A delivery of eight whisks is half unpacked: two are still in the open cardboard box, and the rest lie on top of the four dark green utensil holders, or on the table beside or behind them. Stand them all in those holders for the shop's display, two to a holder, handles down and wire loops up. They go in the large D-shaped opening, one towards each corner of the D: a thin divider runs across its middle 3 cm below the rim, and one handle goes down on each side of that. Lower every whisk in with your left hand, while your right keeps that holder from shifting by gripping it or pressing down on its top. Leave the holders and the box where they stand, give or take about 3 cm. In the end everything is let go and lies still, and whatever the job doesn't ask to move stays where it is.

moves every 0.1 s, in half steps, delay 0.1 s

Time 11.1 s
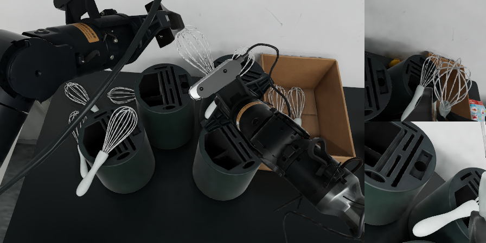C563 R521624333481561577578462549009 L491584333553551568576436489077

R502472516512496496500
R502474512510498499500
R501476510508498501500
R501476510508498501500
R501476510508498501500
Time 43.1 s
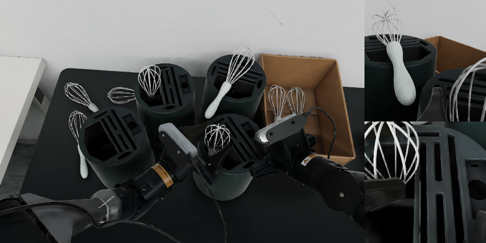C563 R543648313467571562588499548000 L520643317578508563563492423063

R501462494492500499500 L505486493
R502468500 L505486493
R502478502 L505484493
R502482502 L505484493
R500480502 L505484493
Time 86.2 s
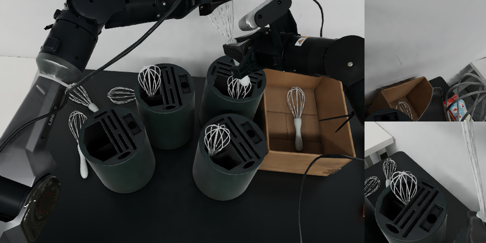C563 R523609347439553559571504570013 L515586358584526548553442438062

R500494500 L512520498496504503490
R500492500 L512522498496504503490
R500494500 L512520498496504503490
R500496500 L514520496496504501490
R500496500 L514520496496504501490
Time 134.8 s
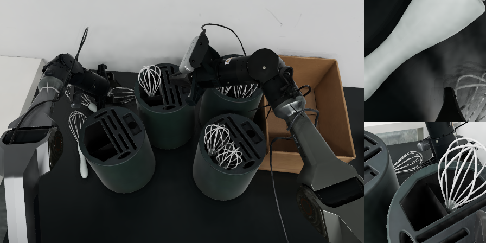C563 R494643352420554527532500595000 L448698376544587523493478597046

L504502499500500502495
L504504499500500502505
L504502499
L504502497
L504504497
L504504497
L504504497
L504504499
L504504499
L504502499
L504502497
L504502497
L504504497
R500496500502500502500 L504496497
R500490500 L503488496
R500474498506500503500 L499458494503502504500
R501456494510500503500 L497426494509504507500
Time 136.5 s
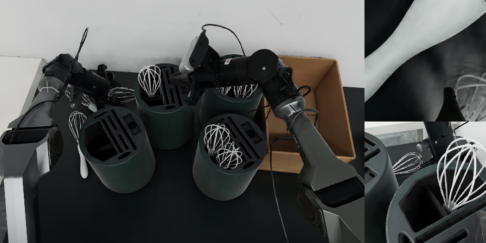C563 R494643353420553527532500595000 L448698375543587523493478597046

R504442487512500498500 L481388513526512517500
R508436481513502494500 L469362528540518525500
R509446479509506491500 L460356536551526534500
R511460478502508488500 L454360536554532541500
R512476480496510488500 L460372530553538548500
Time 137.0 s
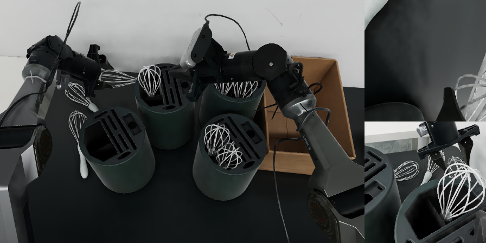C563 R495633350421552532534494594000 L445675379536586536508459591046

R514486482491514491500 L463380523549540550500
R512494484489516493500 L472386514545542553500
R513496488487516496500 L481388507543544553500
R511496489488516498500 L492388497539548553500
R510496487486518498500 L503388492537552554500
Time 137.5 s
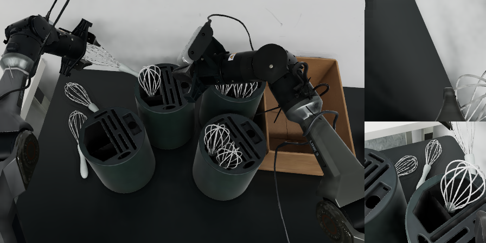C563 R496632347426558535543500590000 L438653383523582553549443566046

R510498487486520500500 L516388482533554552500
R510498487486520500500 L523386473533556550500
R510498487486520500500 L533388461531556550500
R511498489486520500500 L540392454529558549500
R511500489486522502500 L551394447526560547500
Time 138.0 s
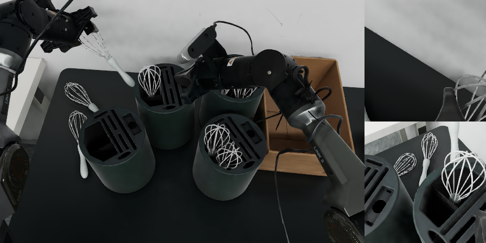C563 R498633345431562538555511583000 L442631378521576562585455527046

R511500490486524502500 L557396440526562545500
R511502492486524504500 L565396429528562543500
R511502492486526504500 L572396420527564539500
R511502494487528506500 L587402408526566531500
R511504494487528506500 L596406399526566527500
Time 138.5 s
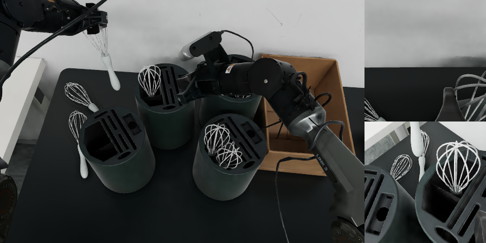C563 R499634343436564542568523570000 L455610366528572564596481479046

R512506498487530508500 L608424399525568519500
R512508500487530510500 L616436404526570515500
R510510503489528510500 L617458422527568508500
R511512505491526509500 L613472437529564504500
R509518505495522507500 L593490455526550501500
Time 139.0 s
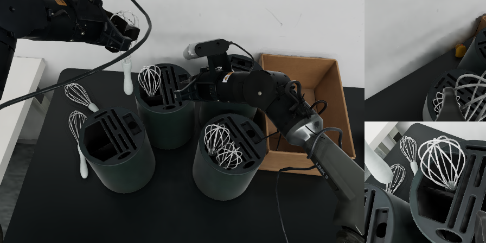C563 R500638343441565548579535550000 L477597347550565556575499434046

R509524505497516504500 L577500470524540499500
R506524501500510502500 L546504484518522498500
R506520499 L523506493514510496500
R504510497 L508498499510502497500
L504490501508500497500
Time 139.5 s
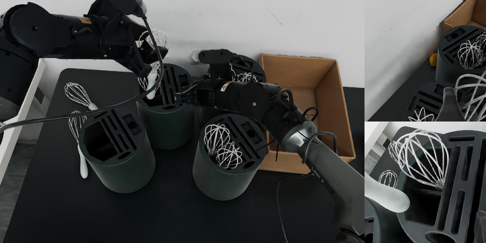C563 R502644344444565551583539540000 L488601342562561549558507419046

R500492498 L504484499506498497500
R502492498 L504484499505498495500
R501492496 L504484499503498496500
R499492496 L504484499
R501492496 L504484499
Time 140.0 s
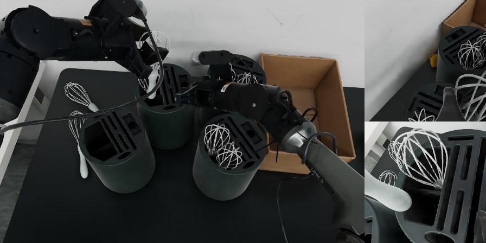C563 R501644344444565551582539540000 L489601342563560550558507419046

R501492496 L504484499
R502492498 L504484499
R502492498 L504484499
R501492496 L502486500
R501492496 L502486500
R502492498 L502486500
R501492496 L502488500
R501492496 L502488502
R502494498 L502488502
R502492498 L502488502
R501492496 L502488502
R501492496 L502488502
R501492496 L502490500
R501492496 L500492500
R501492496 L500496500
R500494498
R500496498
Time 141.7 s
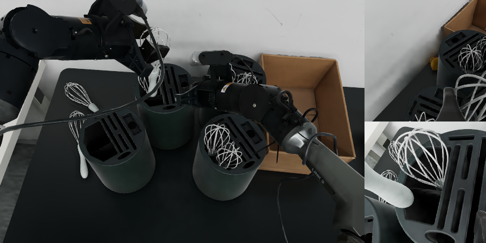C563 R502644344444565552582539541000 L489599342563559551558508419046

hold
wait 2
R502508500 L500498498
R502516502 L500498498502500500500
R500524502 L500504500
R500528500 L500510500504500499500
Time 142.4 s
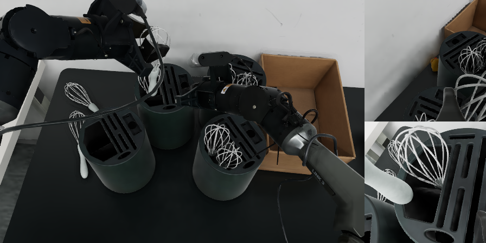C563 R502645343444564552582538542000 L489598342563558552559508419046

R502536500 L500522500
R502540498 L498532500
R502538498 L496542503
R502536500 L496548503
R502532498 L493560505500498500500
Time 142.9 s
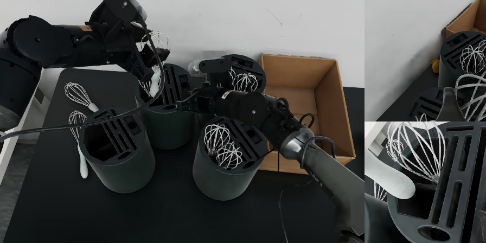C563 R502648343443563553582538543000 L489602342564557553559508420046

R503534496494500497500 L491570507
R503534494494500497500 L487584510500492500500
R503534494494500497500 L485594510500488502500
R503536494494500497500 L483598512502480502500
R503536494492498497500 L483598512502474502500
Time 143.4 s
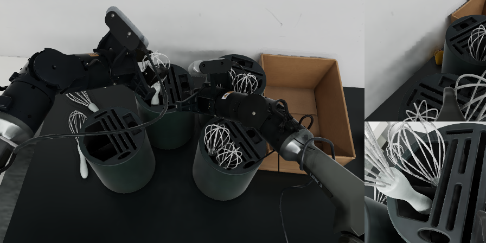C563 R502648344443561555582538543000 L487619343560556557565508424046

R503538494492498497500 L487592508504464499500
R503538494492498497500 L487588506504454499500
R503538492492498497500 L486574504504450499500
R503540492489498495500 L486562502504450499500
R503540492489498495500 L488548502504460497500
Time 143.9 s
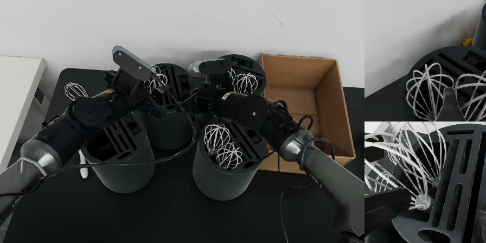C563 R501648343443561555582538543000 L485635344543554573582510444046

R503540492490498497500 L490540501502470500500
R503542492490498497500 L492536501498480500500
R503542492491498495500 L494536499496488503500
R503542492489498495500 L494534499497494504500
R503544492489498495500 L496534499495498505500
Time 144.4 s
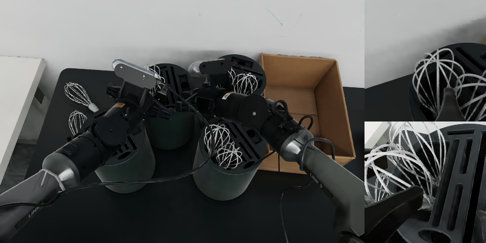C563 R501648343442561555582538543000 L484637345529550582592509462046

R503544490489500495500 L498532498495498505518
R503546490489498495500 L497532496495500507518
R503530494489500495500 L497530496497500506510
R501514496489498495500 L497532496495500507500
R499486496489498495500 L499532496495502507500
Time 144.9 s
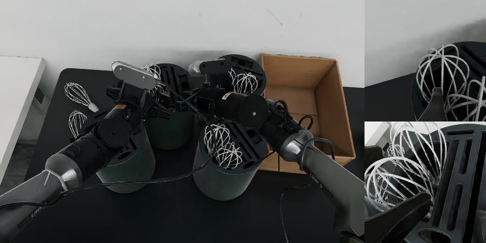C563 R501648343443561555582539543000 L484638345528549582593508464063

R500458498494498497500 L501530496495502507500
R500464502 L501528494495502507500
R502480502 L501528494495504507500
R502494500 L499528494495504507500
L499528496495502507500
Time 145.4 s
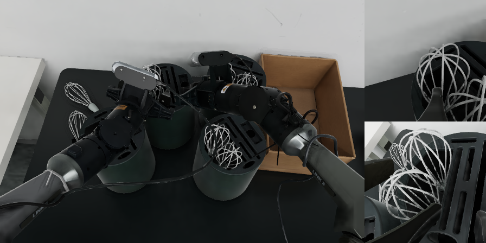C563 R501643343443563553582539542000 L484638345527549583593508464063

L499528496495504507500
L499528496495504507500
L499528496495504505500
L499528496495504507500
L499528494495504507500
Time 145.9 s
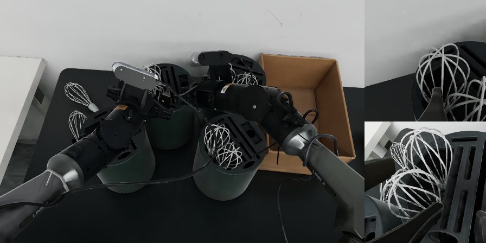C563 R501643343443564552582539542000 L484638345527549583593508464063

L499530494493504507500
L499530494493502507500
L499528496495504507500
L499528496495504507500
L499526496495502505500
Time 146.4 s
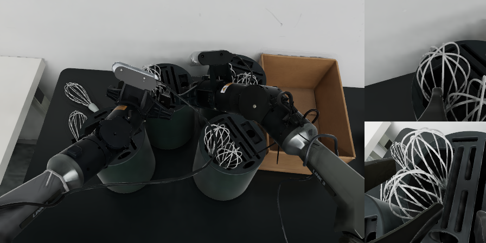C563 R501643343443564552582539542000 L484639345527549583593509464063

L499528496495504507500
L499528496495504507500
R500500500 L499524496493504505500
R500498500 L499520496492506503500
R500492500 L503506496490514499500
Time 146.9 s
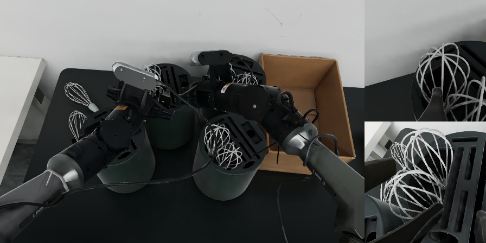C563 R501643343443564552582539542000 L484639345527549582593509464063

R500488500 L508492497487522492500
R504480497 L505460493488532487500
R506476497 L502434488490538485500
R516470496500500498500 L493402477496542488500
R526464495 L486384468501544494500
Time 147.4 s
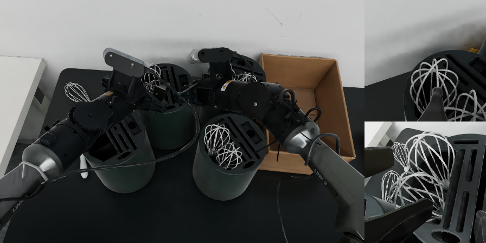C563 R501641343443564551582539542000 L484631345544551574587497450063

R541464491499500496500 L466374460507536505500
R551466487499498496500 L452372456512526515500
R543472474501494490500 L426404473500504516500
R531478462504490485500 L404434491488486516500
R494488454506484485500 L403516529464472503500
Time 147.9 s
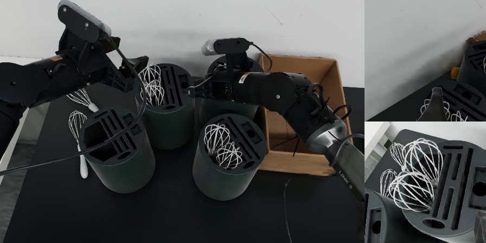C563 R509633340445566551583536543000 L475602340555546570578502437063

R463494452508482485500 L413580556448464491500
R437502452507480489500 L425628574439460482505
R429508451505482491500 L428652582437458480505
R427508455504484497500 L430652578439458482500
R428508461502488502500 L429648572443456481500
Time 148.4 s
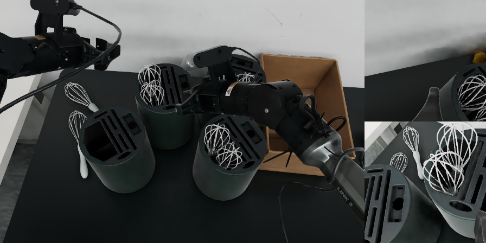C563 R500631332444568547579527555000 L459616353542563565590478463068

R429510465501490506500 L426648562443454481500
R429514465499490508500 L422650555443452481500
R427524463495492511500 L417650543443448483500
R426530459491492511500 L412650536444446485500
R430540459487494512500 L404646525446444487500
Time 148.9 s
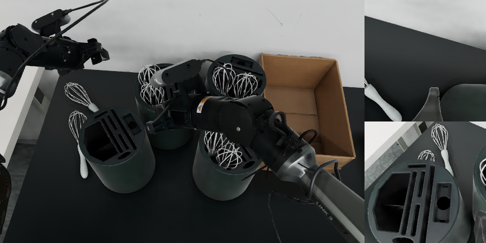C563 R486631323438565543573529562000 L444643367532579552591458508068

R434548458485494510500 L399642515446442489500
R451552468487496508500 L396632506451442494500
R465552478491498505500 L395622502456444500500
R480544488494500503500 L407604496464454503500
R489538495 L418586493470460504500
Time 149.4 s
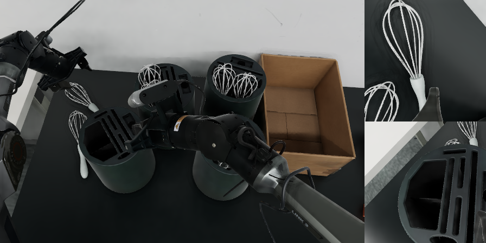C563 R476638316433565536569537562000 L426668372519591536574462555068

R494530499 L440564488478474503500
R496526499 L456546488484482504500
R496520499 L472532486488492504500
R496518499 L482524486490496503500
R496516499 L486522486490500503500
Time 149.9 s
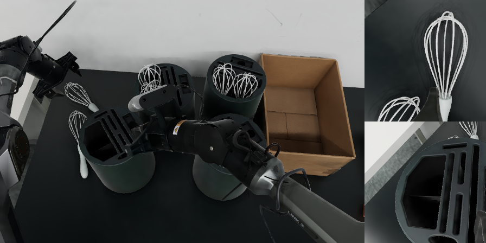C563 R475641316432564536569538562000 L417676372513594531564468570068

R496516499 L486520486490500503500
R496516499 L488522485490500503500
R496516499 L488522483490500503500
R496516499 L488522483490502503500
R498514498 L490522485490502503500
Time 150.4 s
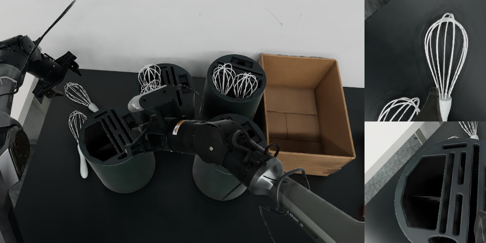C563 R475641316432564536569538562000 L417676373512594532564468570068

R500508498 L490522485490502503500
L488522485490502503500
L490522483490502503500
L490522483490502503500
L490522483490502503500
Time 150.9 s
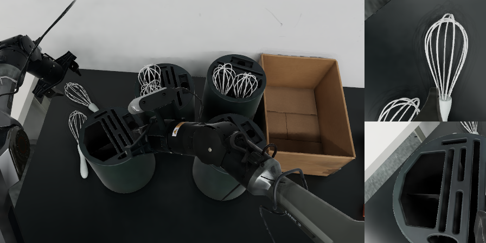C563 R475643316433565536569538561000 L417676373512594531564468570068

L485530492490502501500
L480538499490502501500
L468542516495502505500
L458540530497500506500
L462562517493500505500
L469586498484502502500
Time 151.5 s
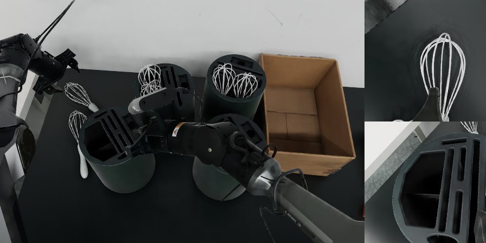C563 R475643316433565536569538561000 L414679379512594533564467570068

L482600486482502502500
L490602483482502502500
L494582487486502502500
L496562497492502503500
L494542499497502504500
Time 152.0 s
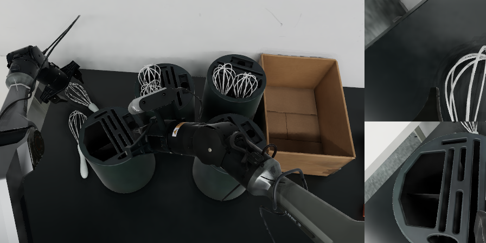C563 R475643316433565536569538561000 L413694378513595527563471572068

L494530497
L493522495497502504500
L495522491494502503500
L496522488492502503495
L496522488492502503495
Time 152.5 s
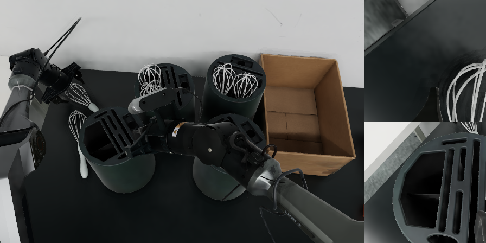C563 R475643316433565536569538561000 L412696380512595529563470572066

L496522486492502503490
L496522486492504503490
L496522484492504503490
L496522484492504503490
L496522484492502503490
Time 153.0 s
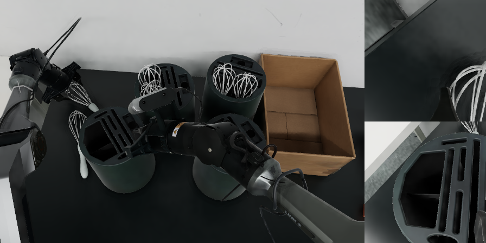C563 R475643316433565536569538561000 L412696380512595529563470572050

L496522484492502503490
L496522484492502503490
L496522484492502503495
L496522484492504503495
L496520486492502503495
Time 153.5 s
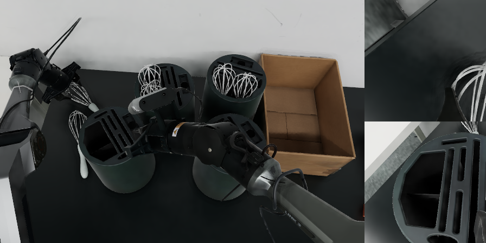C563 R475643316433565536569538561000 L412696380512595529563470572045

L496520486492502503505
L496520486492502503500
L496520486492502503500
L496520486492502503500
L496520486492504503500
L496520486492504503500
L496520486492502503500
L496520486492502503500
L496520486492502503500
L496520486492502503500
L496520486492502501500
L496520486492502501500
L496512484492502503500
L494504483494502503500
L491466477495504505500
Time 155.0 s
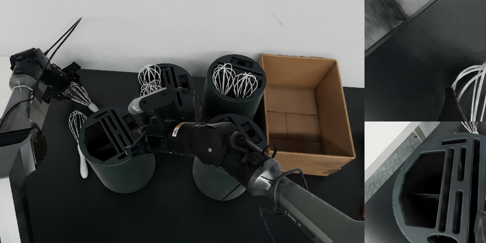C563 R475643316433565536569538561000 L412696380512595529563471572045

L490430471497506508500
L498382466505512520500
L505350463514520532500
L517338457522530544500
L523336457529536549500
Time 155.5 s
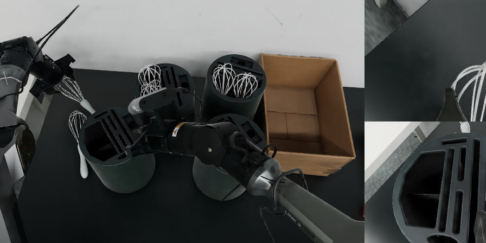C563 R475643316433565536569538561000 L413673374501594533572476565045

L528342450533540552500
L529348448537542554500
L535352441539546553500
L542354438543548553500
L550356435547548550500
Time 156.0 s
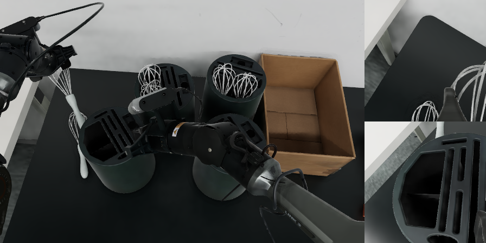C563 R475643316433565536569538561000 L420643364486581556592489538045

L556358432549548548500
L561364427550548546500
L564366421554548543500
L569374412557544533500
L575380407559542522500
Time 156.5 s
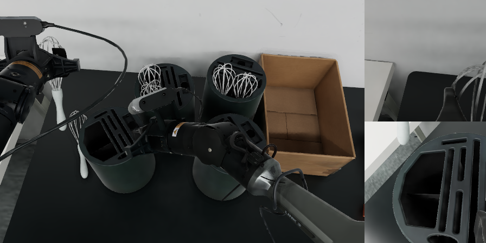C563 R475643316433565536569538561000 L435610346493547588599511502045

L576402407554536499500
L578422407549532477500
L564456423538526469500
L550482439528522466500
L532504466515514478500
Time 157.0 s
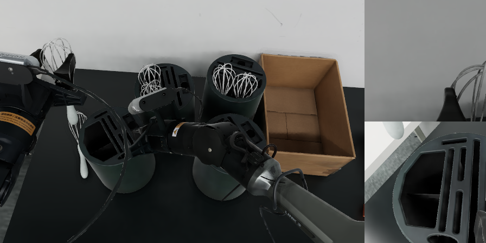C563 R475643316433565536569538561000 L448595330514517598599505485045

L518516482508510487500
L507512493503504496500
L502506498
hold
hold
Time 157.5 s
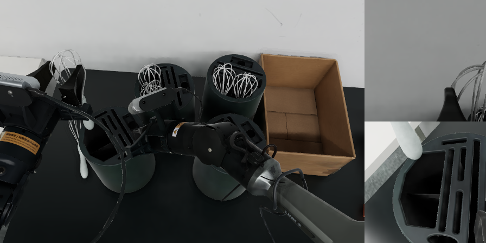C563 R475643316433565536569538561000 L451597326520511597598498480045

R498510502 L498502500
R499518504 L498504498504500499500
R500528502 L498510498
R500536502 L498516498504502499500
R502542502 L496520499
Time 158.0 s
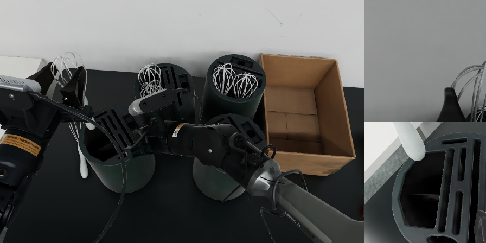C563 R475644316432564536569538562000 L452598326521509597598498479045

R504544499 L498524500502504500500
R504540499 L498534498
R504536501 L500542498500506500500
R504532499 L500558498498506500500
R506532497 L500570498498506502500
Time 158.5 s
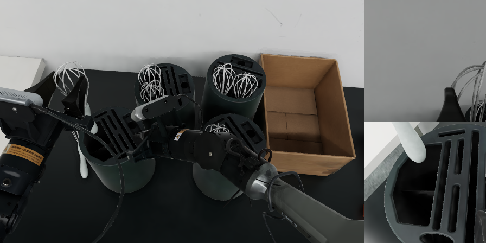C563 R475648316431562537568539562000 L451604324524507597597497476045

R505534495495498495500 L500586498496508503500
R505534495495498495500 L497596496498508502500
R505534495495498495500 L497598492498508500500
R505536493495498495500 L500598488498508502500
R505536493493498495500 L498592486500506500500
